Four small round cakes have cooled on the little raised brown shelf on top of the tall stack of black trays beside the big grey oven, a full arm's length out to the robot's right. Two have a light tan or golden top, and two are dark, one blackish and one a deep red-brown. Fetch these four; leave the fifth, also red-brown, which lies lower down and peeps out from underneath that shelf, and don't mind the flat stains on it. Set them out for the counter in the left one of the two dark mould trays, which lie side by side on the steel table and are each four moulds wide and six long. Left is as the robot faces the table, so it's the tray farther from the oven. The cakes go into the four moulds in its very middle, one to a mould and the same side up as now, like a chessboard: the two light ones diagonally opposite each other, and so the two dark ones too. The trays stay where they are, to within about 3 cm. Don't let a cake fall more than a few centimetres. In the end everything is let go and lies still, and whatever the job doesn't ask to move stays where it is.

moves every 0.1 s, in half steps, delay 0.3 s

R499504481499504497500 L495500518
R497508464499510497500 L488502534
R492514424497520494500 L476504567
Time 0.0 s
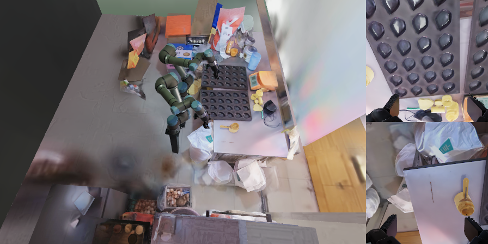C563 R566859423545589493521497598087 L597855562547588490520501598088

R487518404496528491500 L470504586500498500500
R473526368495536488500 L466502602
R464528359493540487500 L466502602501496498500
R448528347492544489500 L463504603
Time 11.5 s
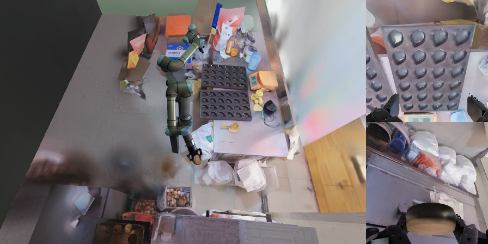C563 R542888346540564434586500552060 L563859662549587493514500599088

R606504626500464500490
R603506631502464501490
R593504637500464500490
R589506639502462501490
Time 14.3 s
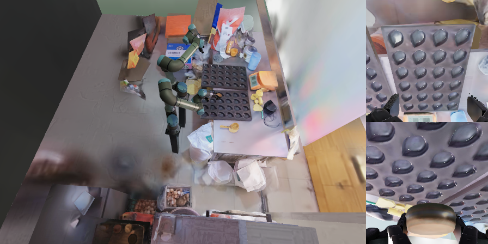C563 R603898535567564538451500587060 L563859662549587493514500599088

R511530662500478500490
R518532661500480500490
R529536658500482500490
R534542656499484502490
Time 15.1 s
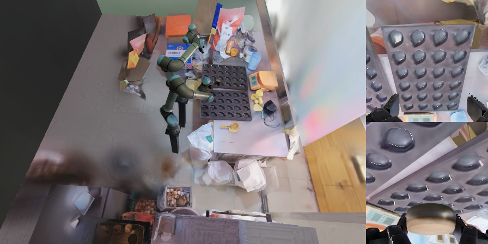C563 R607908593554564554429500571060 L563859662549587493514500599088

R566562636500494500490
R569566635500494500490
R575570629
R577572625
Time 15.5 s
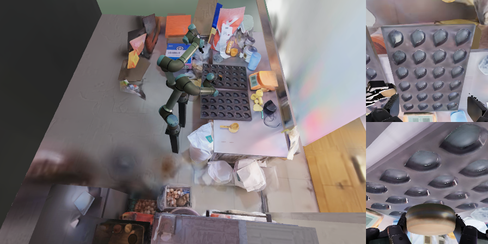C563 R618917618551564557425500566060 L563859662549587493514500599088

R574568610
R566566599499498502490
R548550570
R535540552
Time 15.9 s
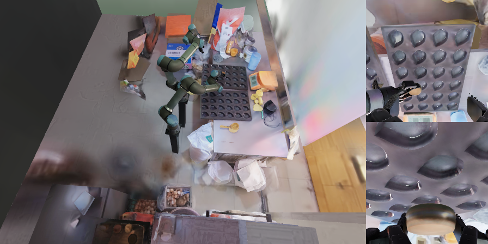C563 R631929641550564558424500565060 L563859662549587493514500599088

R514522524
R507514513
R499506502
R499504502
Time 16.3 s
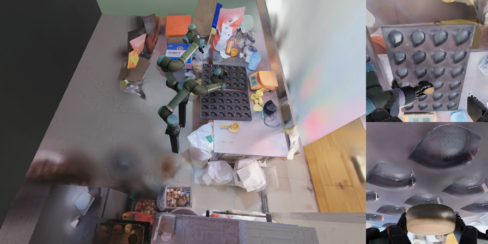C563 R640936654549564559423500564060 L563859662549587493514500599088

R497504501
R497504501
R497504501
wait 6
R501518503
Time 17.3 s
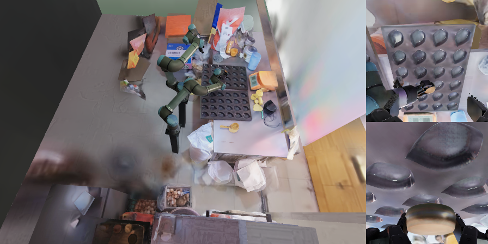C563 R641937654549565559423500564060 L563859662549587493514500599088

R502534505
R502552505
R502554505
R501546503
R501530503
R502512501
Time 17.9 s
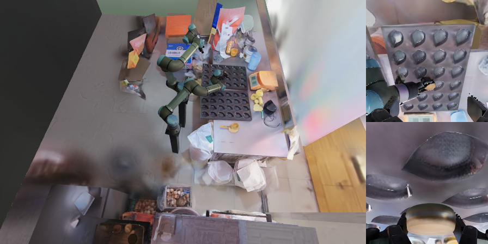C563 R641944655549565558423500564060 L563859662549587493514500599088

R502504501
R502498501500500500528
R500496500500500500528
R500496500500500500528
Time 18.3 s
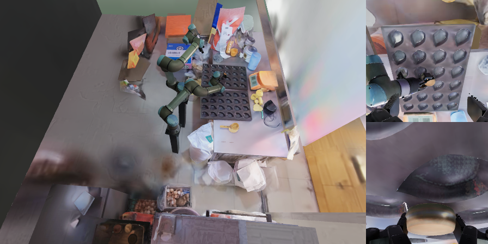C563 R641950655549565558423500564060 L563859662549587493514500599088

R500498500500500500520
R502496501500500500508
hold
hold
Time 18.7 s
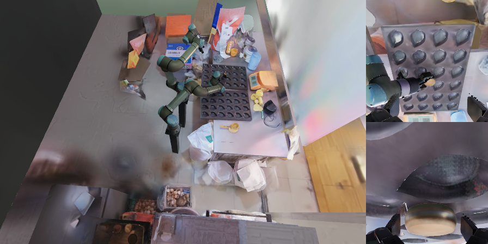C563 R641950655549565558423500564084 L563859662549587493514500599088

hold
hold
R495482493
R489464487
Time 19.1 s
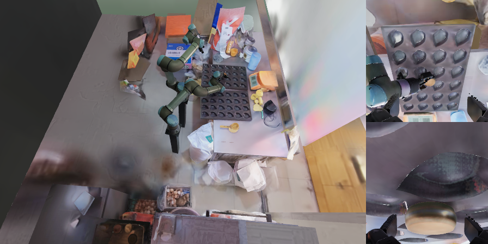C563 R641950655549565558423500564087 L563859662549587493514500599088

R474434465
R463418447
R445404419
R435400404
R425406387501502498500
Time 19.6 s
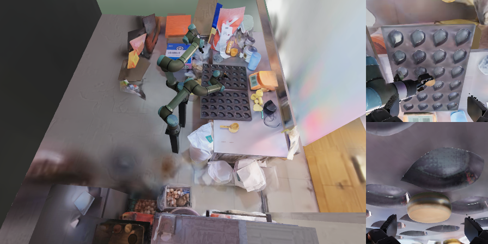C563 R638943652549565558423500564087 L563859662549587493514500599088

R426410383
R425424376500504500500
R427428372500504500500
R428436366500506500500
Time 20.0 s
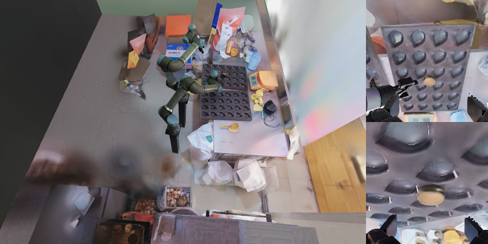C563 R625926634549565558424500565087 L563859662549587493514500599088

R432442363501506498500
R440448357500508500500
R445452352500510500500
R455460347500514500495
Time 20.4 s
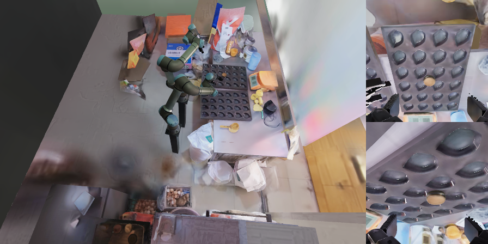C563 R612913611551565557426500567087 L563859662549587493514500599088

R463462344501516498495
R477468340501518498495
R485470338500520500500
R497476338500522500500
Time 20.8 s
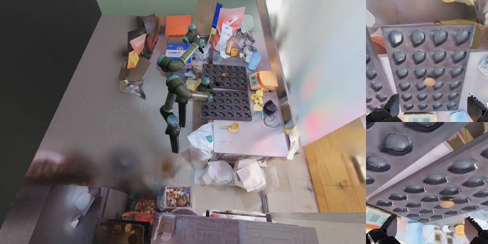C563 R602905584555565553430500572085 L563859662549587493514500599088

R504478337500526500500
R513482338500526500500
R516482337500528500500
R519486334500530500500
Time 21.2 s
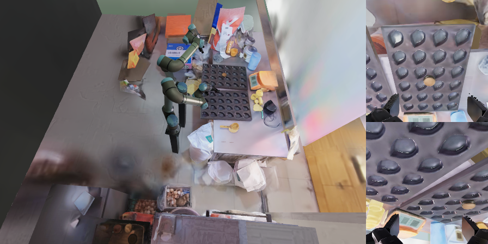C563 R600900555561564546440500580082 L563859662549587493514500599088

R516488335500530500500
R516488335500532500500
R515488334500532500500
R512490335500534500500
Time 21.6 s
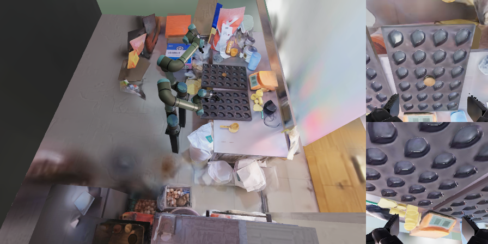C563 R603896526569564534456500590082 L563859662549587493514500599088

R509490333500534500500
R502492336502534501500 L515510497500496500500
R499492334502534501500 L529522493500494500500
R490494334500534500500 L555544487500488500500
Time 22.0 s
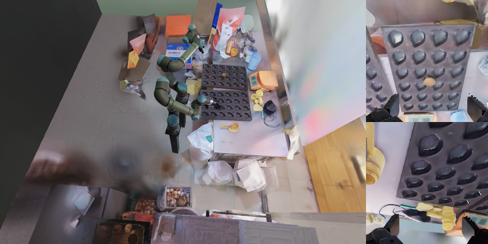C563 R605894496574564519475500597082 L563859662549587493514500599088

R484492335499536502500 L570556482500484500500
R474494337499536502500 L585570479500482500500
R470494337500536500500 L588572478500482500500
R462496339500536500500 L587576480500482500500
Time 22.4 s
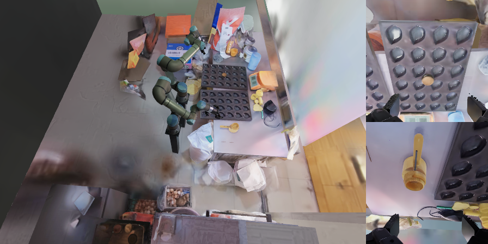C563 R605892466577564503496500600082 L570864661550587495509500600088

R456496340500536500500 L587578480500482500500
R448496343500536500500 L586578482500482500500
R444496343500536500500 L588580483499482502500
R437498346500536500500 L585582483499484502500
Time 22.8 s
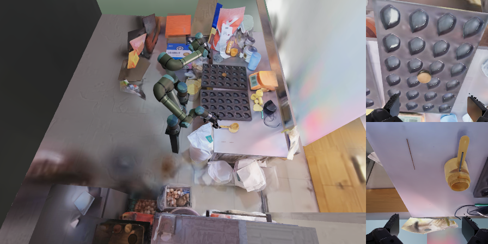C563 R599891436575564485519500598082 L585877657550586501497500600088

R433498350502536501500 L582584484499484502500
R424496352500536500500 L579584485500484500500
R421496355500536500500 L581586486500484500500
R415494356500536500500 L579590487500486500500
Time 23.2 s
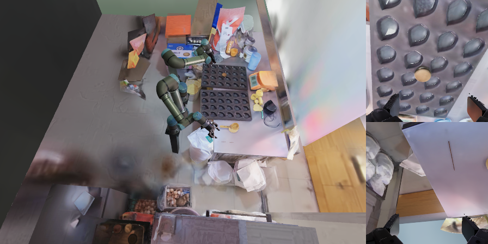C563 R589890408570564469541500591082 L601891654550587507487500599088

R412494359500536500500 L576592487499488502500
R401496365500536500500 L571594492499488502500
R397498369500536500500 L569596495500490500500
R389496374500538500500 L561598497500492500500
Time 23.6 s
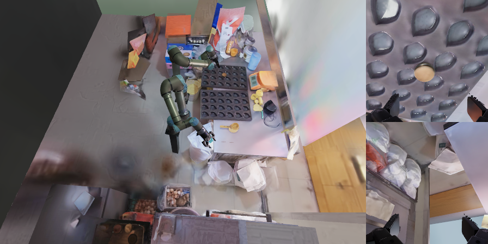C563 R574890382561564454561500580082 L615906652549586511477500597088

R386496379500538500500 L553598500500494500500
R375496387500538500500 L536578502
R372498392500536500500 L526558503
R366496400500536500500 L511530501
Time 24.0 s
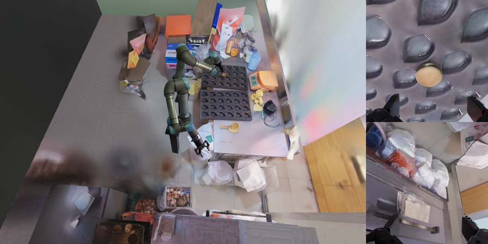C563 R555889359549564441577500564082 L628923651548586514472500596088

R363496405500536500500 L504514500
R357496411500536500500
R355498415500534500500
R353498418500534500500
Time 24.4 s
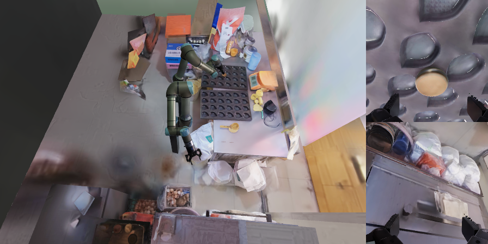C563 R532888340534564431590500544082 L632932651548586514471500596088

R351496422500532500500
R351496422500532500500
R350496423500532500500
R352496420500532500500
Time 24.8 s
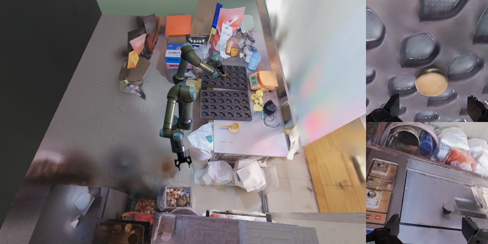C563 R506888325519564426597500524082 L632932651548586514471500596088

R355496419500530500500
R359496412500528500500
R361498409500528500500
R365498402500526500500
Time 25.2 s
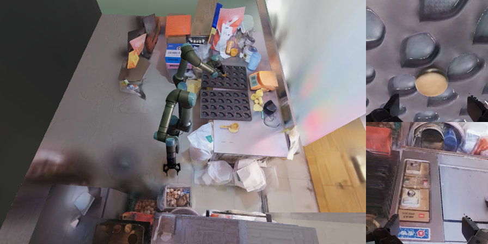C563 R480887311503564423600500504082 L632932651548586515471500596088

R369500399500526500500
R372502392500524500500
R376506390500524500500
R382510384501520498500
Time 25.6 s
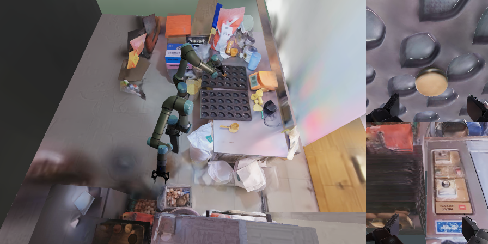C563 R455886294490564424599500487082 L632932651548586515471500596088

R388514380501520498500
R396518375501518498500
R400524371502518501500
R408532366502514501500
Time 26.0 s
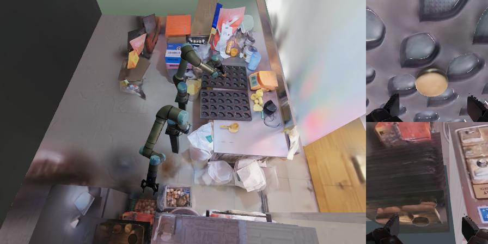C563 R433886273480564426596500474082 L632932651548586515471500596088

R415538365500512500500
R430544376500508500500
R442544387500508500500
R461536419
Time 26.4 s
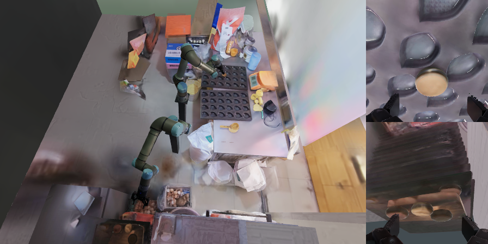C563 R415890250472564429593500464082 L632932651548587515471500596088

R474530440
R490520474
R496510486
R500506500
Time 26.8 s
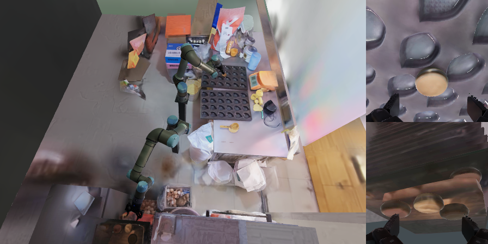C563 R406896231469564430592500460082 L632932651548587515471500596088

hold
hold
hold
hold
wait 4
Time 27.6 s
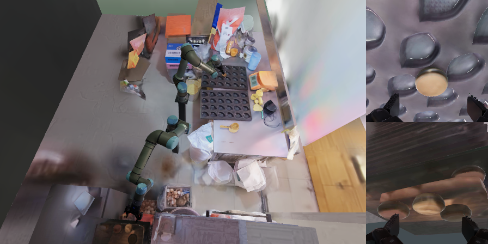C563 R405898229469564430592500460082 L632932651548586515471500596088

R497516489 L510516503
R493532480 L519530506
R483554456500496500500 L536558513
R478564442 L546576516
R474556435 L542576514
R476538445 L533562511
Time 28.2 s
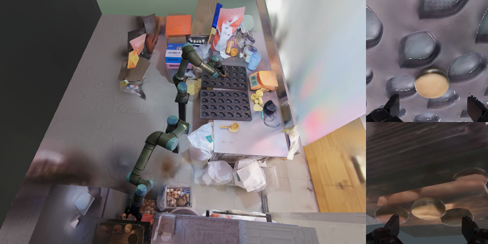C563 R404902227469564430592500460082 L634936652548586515471500596088

R480516457 L521544507
R486510464 L517538507
R493502480500498500460 L508518502502498501460
R498496492500498500460 L503506502502498501460
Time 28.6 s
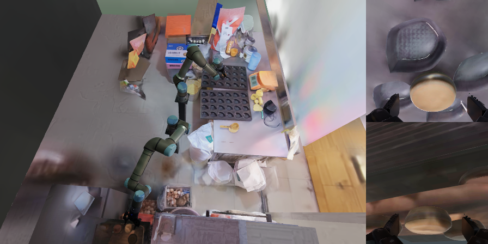C563 R400911216470564429592500461082 L641948654548586514471500596088

R500494500500498500460 L500498500500500500460
R497494501500500500465 L498498499500500500461
R497494501500500500471 L498498499500500500470
R497494501500500500471 L500500500500500500470
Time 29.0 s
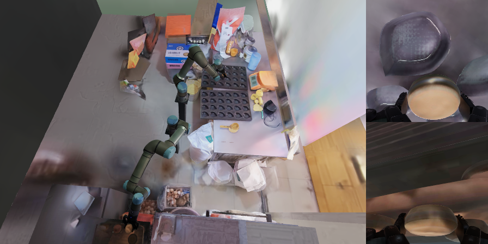C563 R399912213471565429593500462062 L642951655548587516470499595065

R497494501500500500471 L499500502500500500470
R497494501
R500494500
hold
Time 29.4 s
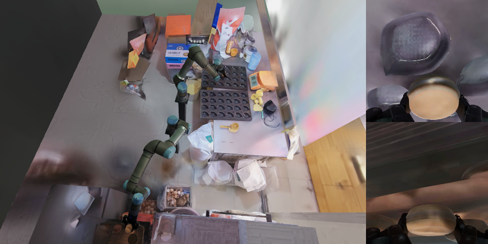C563 R398912213471565429593500462059 L642951654548587515470500595061

hold
hold
hold
R500488500 L502486501
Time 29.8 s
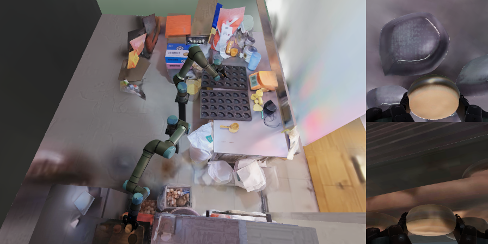C563 R398911213471565429593500462059 L642951655548587515470500595061

R500476500 L503474502
R501454503 L522454519
R503444506 L536448534
R502448508 L554456551
R503462506 L558472553
R503482504 L548492545
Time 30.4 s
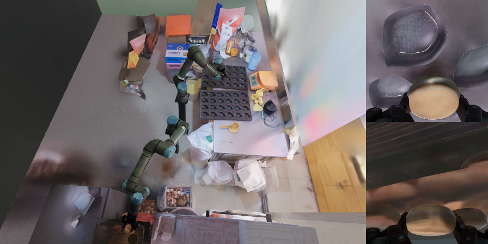C563 R398906213471565429593500462059 L644946656547587515470500595061

R501492503 L533498532
L515502515
L506502506
hold
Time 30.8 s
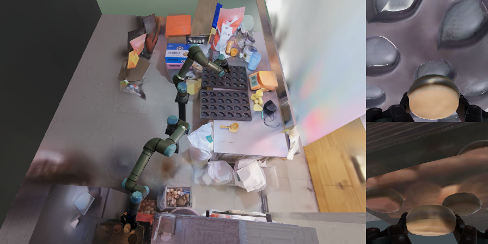C563 R399899214471565429593500462059 L654941665548586516470499595061

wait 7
R506494517 L505514503
R513486535 L509526505
R528474568500498500490 L511540504
R539464590 L508542502
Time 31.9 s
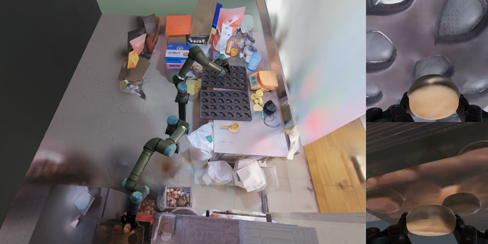C563 R399900214471565429593500462059 L655942666548587515470500595061

R555460618500494500490 L504536500
R565456630498492499490 L502528501
R574462638500490500490 L500514500
R580466636500490500490 L500506500
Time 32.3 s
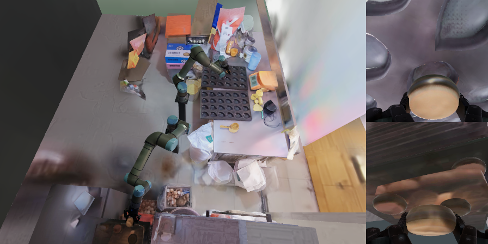C563 R404895227472565429593500463059 L656948666548587515470500595061

R586476633500488500490 L500500500500500500527
R592478631498486499490 L500498500500500500527
R598484628499486502490 L500498500500500500528
R603488624499484502490 L500498500500500500519
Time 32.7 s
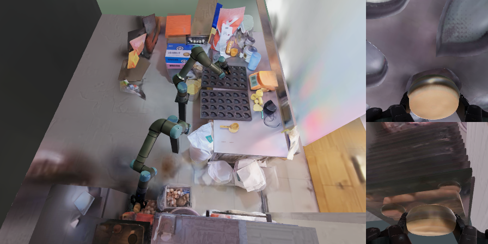C563 R418889251476565428595500469059 L656951666548587515470500595061

R610494619500482500490 L500498500500500500506
R615496614500480500490
R622500609500480500490 L495480497
R624502606500478500490 L489462496
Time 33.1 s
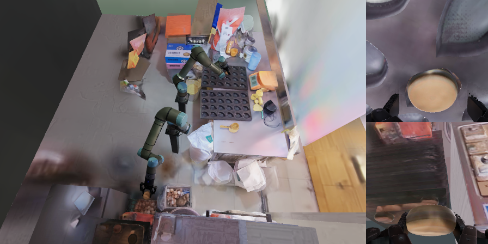C563 R435886275483564425598500478059 L656951666547587515470500595088

R630506600500478500490 L466430495500504500500
R632504596500476500490 L450410495
R638506589500474500490 L429392495500508500500
R640506585500472500490 L422392493500508500500
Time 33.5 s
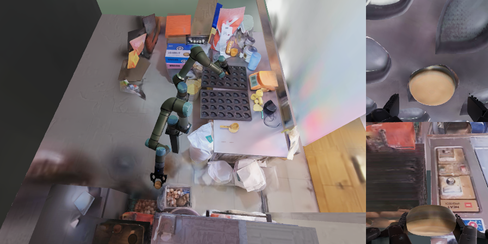C563 R457886295493564424600500491059 L655947666548587515470500595088

R643508580500472500490 L412394494500512500500
R646508579500472500490 L407396494500512500500
R645506576501470498490 L403398496500514500500
R647506577503468499490 L402402496500514500500
